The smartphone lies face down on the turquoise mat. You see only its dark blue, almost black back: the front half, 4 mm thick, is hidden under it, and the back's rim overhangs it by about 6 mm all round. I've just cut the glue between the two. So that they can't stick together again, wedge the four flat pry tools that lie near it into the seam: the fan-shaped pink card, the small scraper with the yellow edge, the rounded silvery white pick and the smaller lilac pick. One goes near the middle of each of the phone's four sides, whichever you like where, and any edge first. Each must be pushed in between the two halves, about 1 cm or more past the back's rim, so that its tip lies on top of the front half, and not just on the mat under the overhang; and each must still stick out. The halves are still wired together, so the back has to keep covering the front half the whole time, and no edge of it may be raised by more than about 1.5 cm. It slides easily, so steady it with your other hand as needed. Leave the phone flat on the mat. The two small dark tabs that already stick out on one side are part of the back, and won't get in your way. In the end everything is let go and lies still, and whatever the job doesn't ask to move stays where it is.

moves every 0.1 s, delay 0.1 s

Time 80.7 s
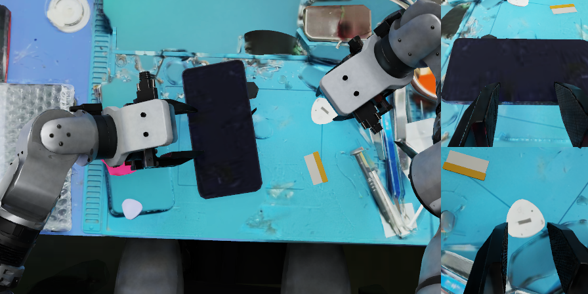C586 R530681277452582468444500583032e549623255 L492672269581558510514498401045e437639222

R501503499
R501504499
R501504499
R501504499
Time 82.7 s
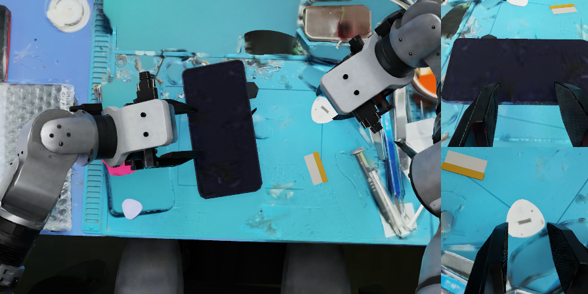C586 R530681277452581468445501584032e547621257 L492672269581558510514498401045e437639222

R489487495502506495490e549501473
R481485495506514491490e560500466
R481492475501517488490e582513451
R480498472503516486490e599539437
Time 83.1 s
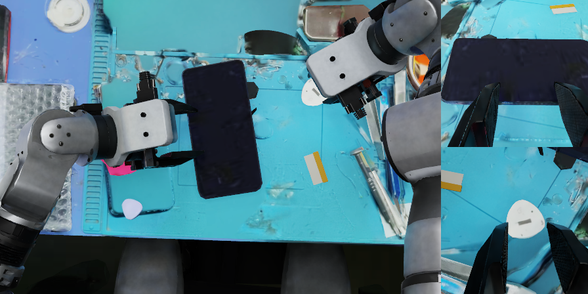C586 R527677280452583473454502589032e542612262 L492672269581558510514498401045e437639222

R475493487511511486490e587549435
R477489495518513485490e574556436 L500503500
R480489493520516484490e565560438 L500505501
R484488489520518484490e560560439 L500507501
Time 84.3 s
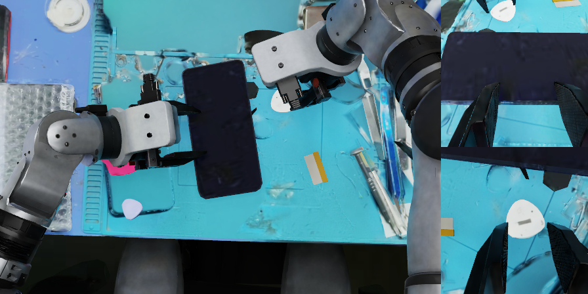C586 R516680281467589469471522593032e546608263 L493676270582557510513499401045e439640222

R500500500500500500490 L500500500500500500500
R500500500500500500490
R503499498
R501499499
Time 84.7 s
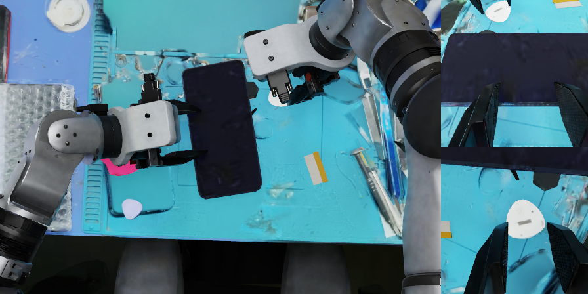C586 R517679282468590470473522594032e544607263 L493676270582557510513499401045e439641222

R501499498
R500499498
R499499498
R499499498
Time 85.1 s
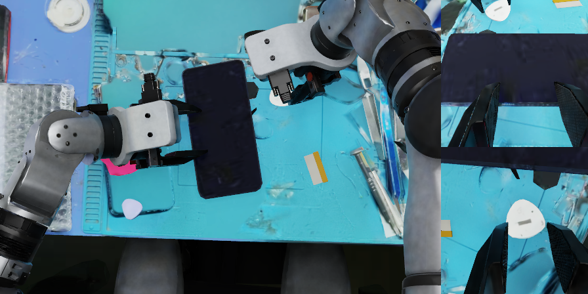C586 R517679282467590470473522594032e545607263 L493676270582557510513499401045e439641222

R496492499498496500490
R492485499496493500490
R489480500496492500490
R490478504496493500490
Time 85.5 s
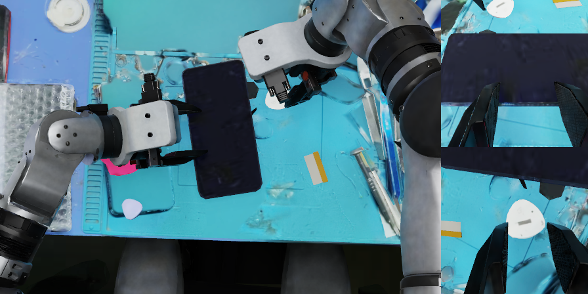C586 R515675281469588463466526590032e542606264 L493676270582557510513499401045e439641222

R491478504496492499490e481493503
R491479504496492499490e479495502
R494486504498496500490
R498493504
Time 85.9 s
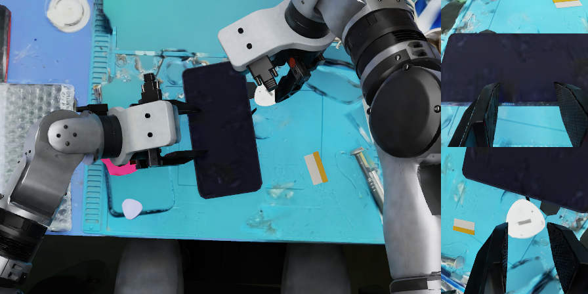C586 R512669280474586456458532585032e537605264 L493676270582557510513499401045e439641222

R500497504
R499498504
R500499504
R499499503
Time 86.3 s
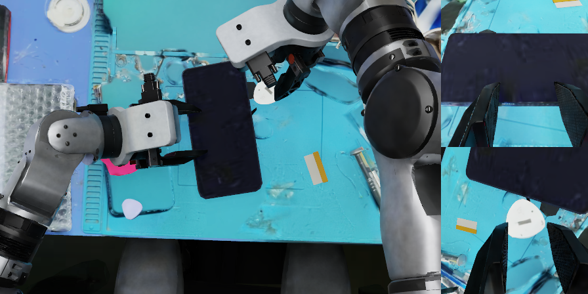C586 R512668281474586455458532585032e536605265 L493676270582557510513499401045e439640222

R499500502
hold
hold
hold
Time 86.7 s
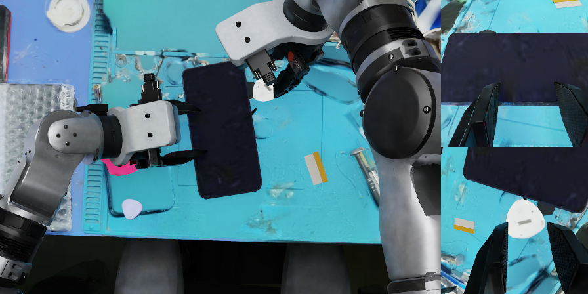C586 R511668282474586456458531585032e536605265 L493676270582557510513499401045e439640222

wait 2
R501500501500501500490e501499500
R504501503501503500490e502499500
R507502508501507499490e502500500
R511503512502510498490e503502500
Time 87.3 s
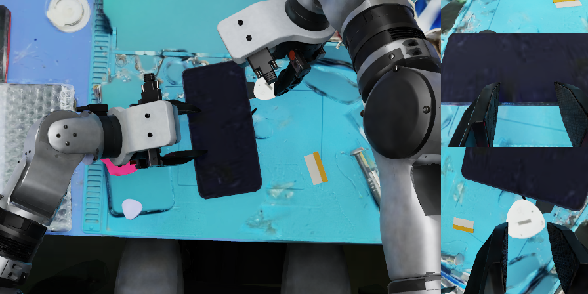C586 R512668282473586457460531586032e536605265 L493676270582557510513499401045e439640222

R514502518504513497490e503504499
R517501522505514497490e504503499
R520501525507516498490e504506499
R521499528508516498490e504506499
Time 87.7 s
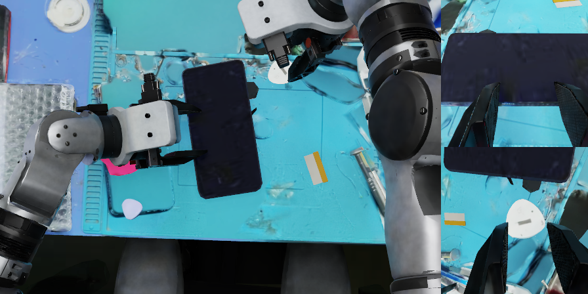C586 R517669288470589465474528592032e538606264 L493676270582557510513499401045e439640222

R520497529509515498490e504507498
R518495530511514499490e504509498
R515492529512511500490e504506498
R512491526511509500490e504508498
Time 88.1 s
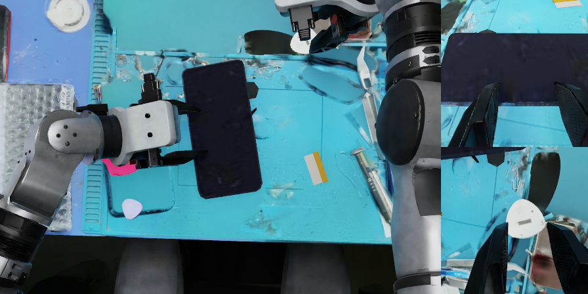C586 R524669297466592480492519598032e539609263 L493676270582557510513499401045e439640222

R506491523511506501490e503512496
R501491519510503502490e504514496
R496493512508499503490e506517494
R490495506506496503490e507521493
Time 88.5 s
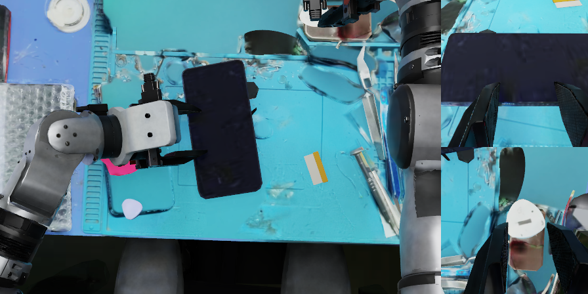C586 R526666304464593493498507600032e541611263 L493676270582557510513499401045e439640222

R483495500505494504490e508519493
R480495495503493505490e508512494
R479498488500491506490e508509495
R478501483497490506490e505506497
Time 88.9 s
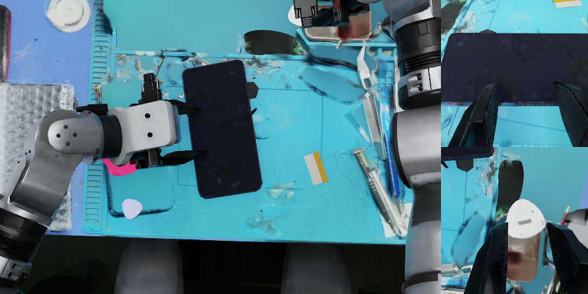C586 R520666302460591493489503599032e543617260 L493676270582557510513499401045e439640222

R480504480496491505490e504506497
R483504480495492504490e504506497
R486504482495494504490e503504497
R490503486496496503490e502503498
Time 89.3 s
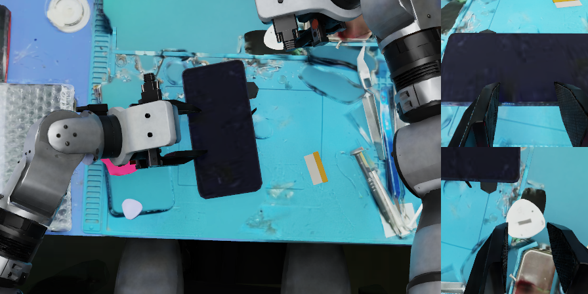C586 R514668296457589484480507598032e544619259 L493676270582557510513499401045e439640222

R494501491497497503490e502502499
R497499497e501500500
hold
R499498501
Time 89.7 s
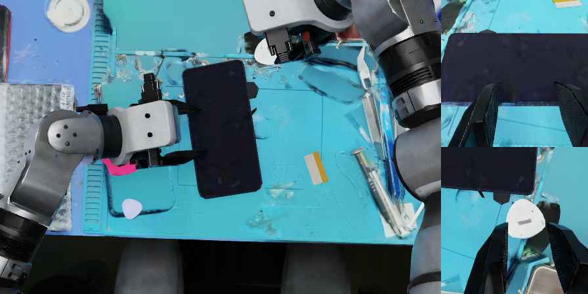C586 R512669293455587479476510596032e545620259 L493676270582557510513499401045e439640222

R500498502
R500498502
R500498502
R500498502
hold
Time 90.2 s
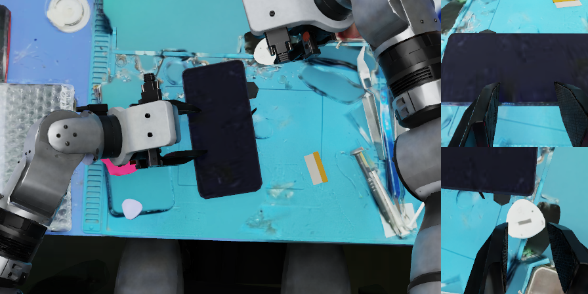C586 R512668293455587479476510596032e545620259 L493676270582557510513499401045e439640222

hold
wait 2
R503504489502502497490
R506508477504503494490
R506510468506503493490
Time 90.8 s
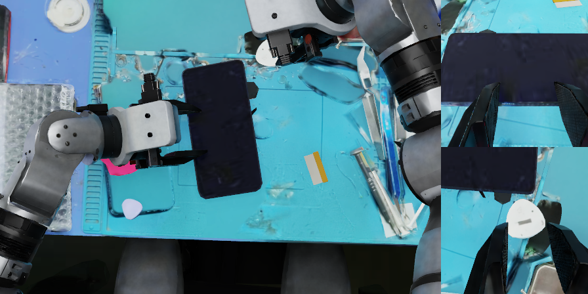C586 R513669291455587481478510597032e548621257 L493676270582557510513499401045e439640222

R502508469507501494490
R502506474506501495490e523503485
R501503485504501496490e515495495
R500506484502501497490
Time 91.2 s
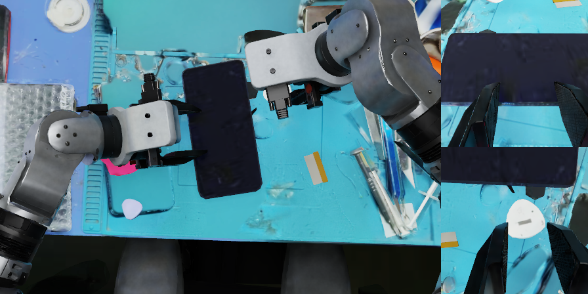C586 R516672281463592489482504598032e558626249 L493676270582557510513499401045e439640222

R499508484502501497490
R502508486502502496490
R502507489503502496490
R503505494502502497490
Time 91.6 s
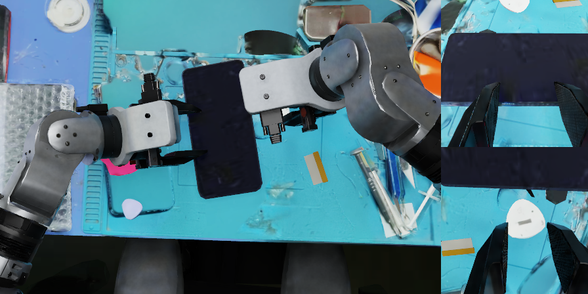C586 R515674276465593490483504598032e560626247 L493676270582557510513499401045e439640222

R503506497502502497490
R502507498503502497490
R501509498503502497490
R500508497503501497490e500500499
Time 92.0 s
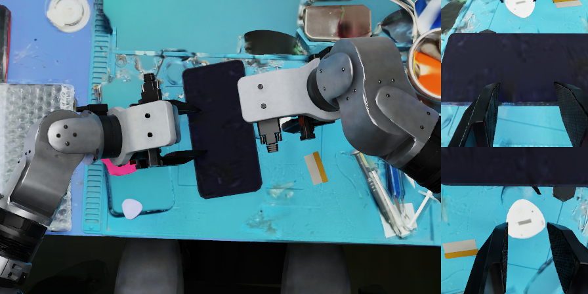C586 R515675274468594493485502599032e560627246 L493676270582557510513499401045e439640222

R501508498503501497490e500500500
R501508497501501498490
R500505497
R500504497
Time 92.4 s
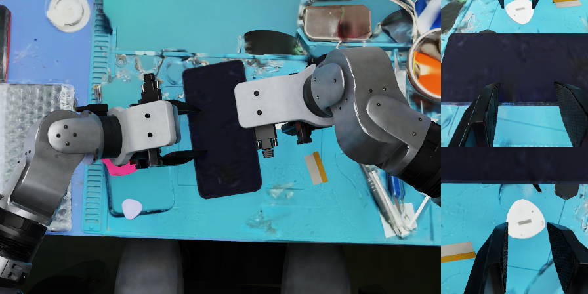C586 R515677275471596497486499599032e560627246 L493676270582557510513499401045e439640222

R500503498
R500503498
R500503498
R500502498
hold
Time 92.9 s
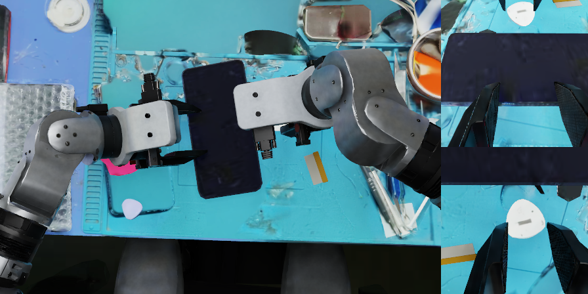C586 R515678274471596496486500599032e560627246 L493676270582557510513499401045e439640222

hold
hold
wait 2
R499503500 L499502500
R497505500 L498504499
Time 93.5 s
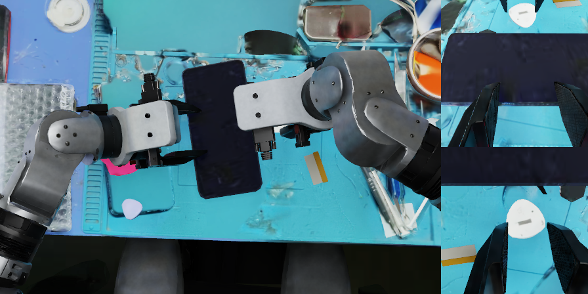C586 R515678273470595495486500599032e560627246 L493676270582557510513499401045e439640222

R495505499 L498503499
R493503499 L499503499
R493502499 L499503499
R494501500 L499503499
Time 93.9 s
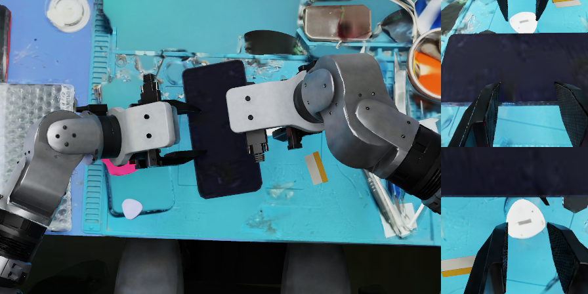C586 R513679273470595495486501599032e559628246 L493676270582556510513500401045e439640222

R495500501 L499503499
R497499501 L499503499
R499499502 L499502499
R499499502 L499502499
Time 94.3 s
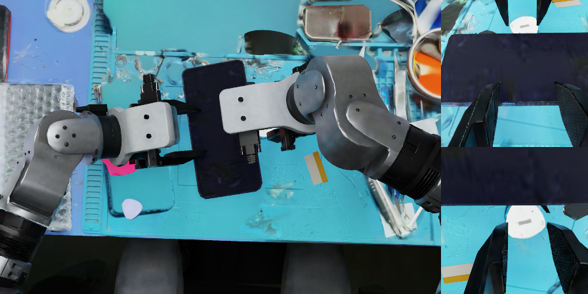C586 R511680272470595495487501599032e557629247 L493676270582556510512500401045e439641222

R499499502 L499502499
R499497502 L500502499
R499495502 L499502499
R499493502 L499502499
R499491502 L499502499
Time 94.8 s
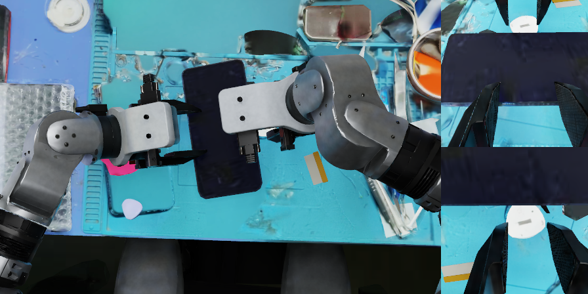C586 R511679273471596495487501599032e557628247 L493676270582556511513500401045e439641222

R499493502 L500502499
R499495502 L500502499
R499497502 L500503498
R499497502 L500503498
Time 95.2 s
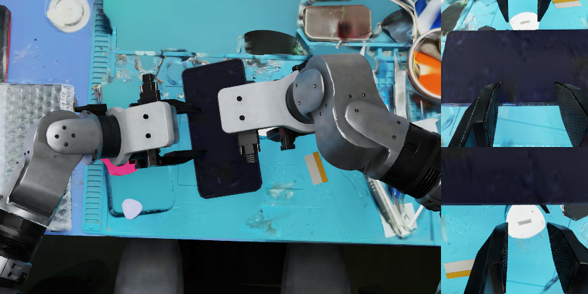C586 R511678273471596495487501599032e557628247 L493676270582556511513500401045e439640222

R499498502 L500503498
R499498501 L500503498
L500503498
L500503498
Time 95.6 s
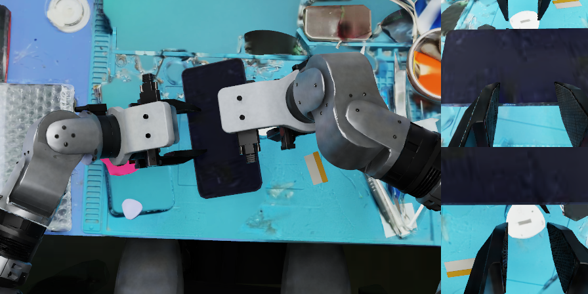C586 R511677273471596495486501599032e557628247 L493675270582556511513500401045e439640222

L499503498
L500503498
L500503498
L499503498
L500503498
L500503498
R498501500500500503490 L500503498
R496501500499500507490 L500503498
R495501500498500510490 L500503498
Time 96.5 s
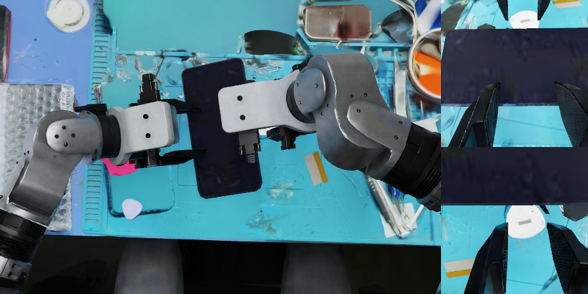C586 R511677273468595496486500599032e558628247 L493675270582556511513501401045e439640222

R495502499498500511490 L500503498
R494502498498500511490 L500503498
R493502498497500511490 L500503498
R494501497497499508490 L500503498
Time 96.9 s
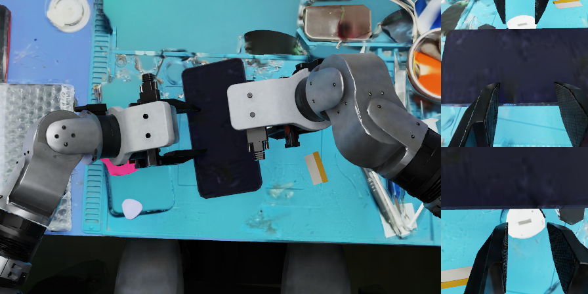C586 R510678274459591496487499599032e559630244 L493675270582556511513500401045e439640222

R496500497498499505490 L500503498
R497502496 L500503498
R498504496 L500503498
R498503496 L500503498
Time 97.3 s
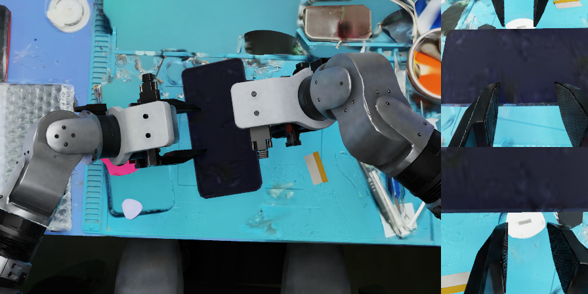C586 R509679274454589496487498599032e560630243 L493675270582556511513500401045e439641222

R499503495 L500503498
R499502495 L500503498
R499502495 L500503498
R499502495 L500503498
R499502495 L500503498
R500502495 L500503498
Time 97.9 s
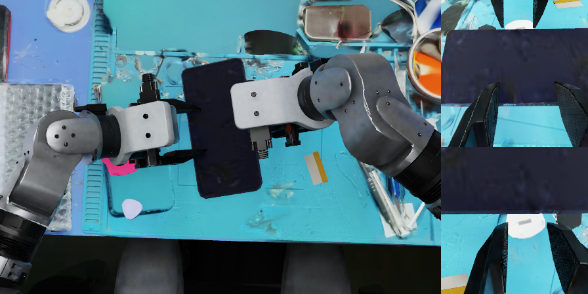C586 R509679274454589496487498599032e560630243 L493675270582556511513500401045e439641222

R500502496 L500503498
R500501497 L500503498
R500501497 L500503498
R500501497 L500503498
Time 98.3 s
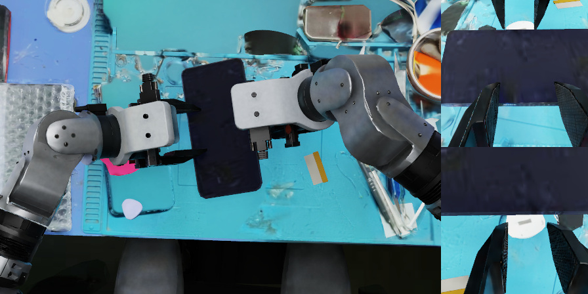C586 R509679274453588495487498599032e560631243 L493675270582556511513500401045e439641222

R500501498 L500503498
L500503498
L500503498
L500503498
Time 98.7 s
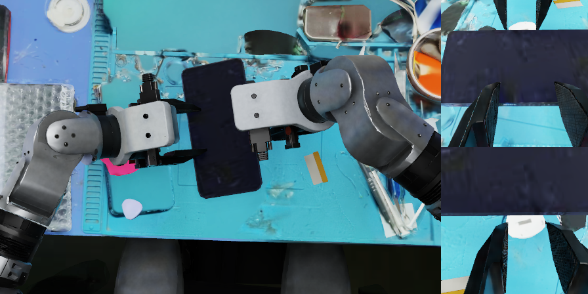C586 R509679273453588494487499599032e560631243 L493676270582556511513500401045e439641222

L500503498
R500500500500500499514 L500503498
R500500500500500499509 L500503498
R501500502 L500502498
R503500503 L500502498
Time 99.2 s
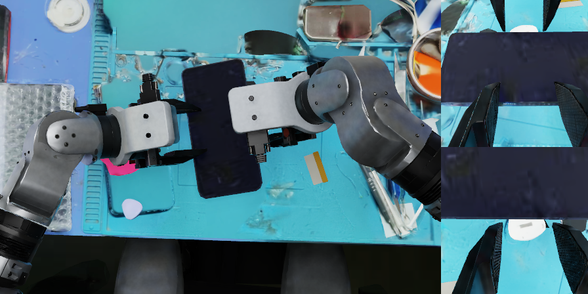C586 R508679272453588493485500599041e559631243 L493676270582556511513500401045e439641222

R502500503 L500502498
R502500502 L500502498
R502500502 L500502498
R501500501 L500502498
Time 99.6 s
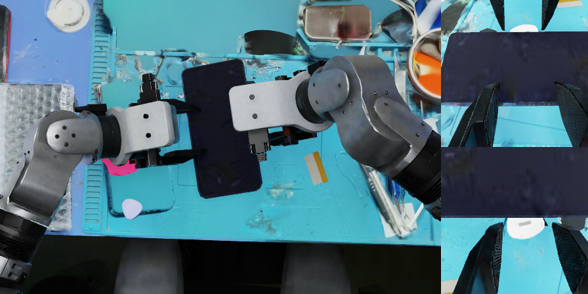C586 R508679272454588493486500599041e560630243 L493676270582556511513500401045e439640222

L500502498
L500502498
L500502498
L499502498
L500502498
L500502498
L500502498
L500502498
L500502498
L500502498
L499502498
R503490502 L499492498
R505480503 L498483498
R494482510499502508500 L489481496498500507500
R480489516497504516500 L483480496500500512500
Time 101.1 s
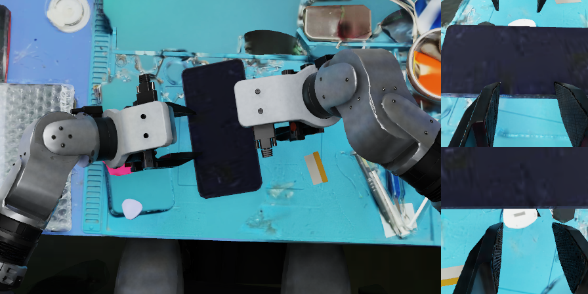C586 R510675274454589495487499599041e560629244 L490675269579560510515496401045e437639222

R473497521496505520460 L479483496500501516521
R473500524497505520460 L478488495500500518521
R475501523497505520475 L476492496499500519511
R478501520497505520495 L477494496500501518500
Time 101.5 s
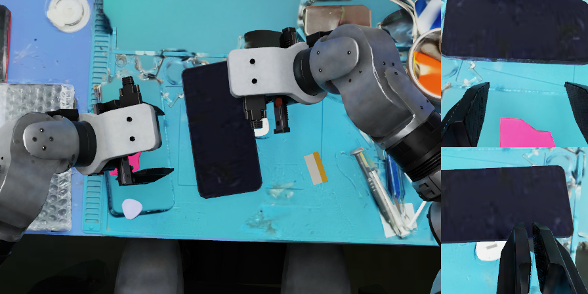C586 R501674281436576494491500600003e555631245 L481672266564576508517495402065e431634222

R487500513498504514500 L487495499501501511500
R494499506499502507500 L490497499501501510500
R498498502 L490498500501502510500
R496497500 L488499500501502511500
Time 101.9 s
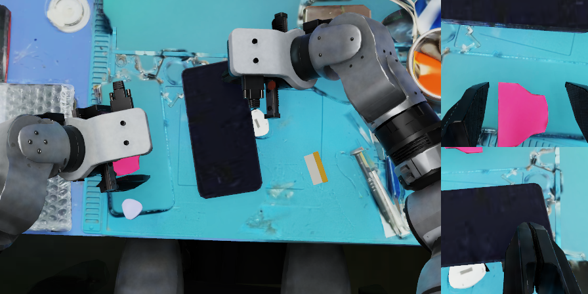C586 R497675285426567496495501600000e551633247 L474673264550586506519495402065e429631223

R496497500 L492499501502502507500
R496498499 L495499502502502506500
R498498499 L496499503502502506500
L497499504502502506500
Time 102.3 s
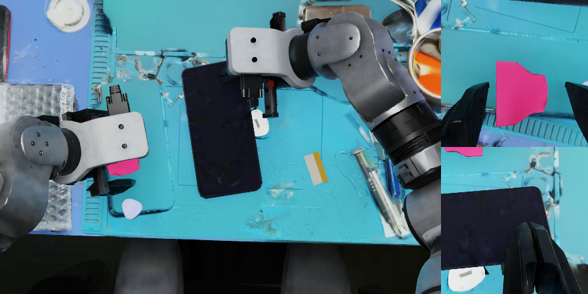C586 R496675285425566496495501600000e551633247 L470675263540592504520495402065e427629224

L497499504502502506500
L497499503502502505500
L497499503502502505500
L499498504503502504500
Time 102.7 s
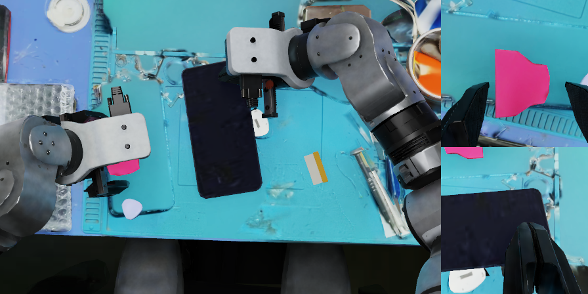C586 R496674285425566496495501600000e551633247 L468677262532595502521495402065e427628226

L501496505503503502500
L502495505503503501500
L503495506504503500500
L503495507504502499500
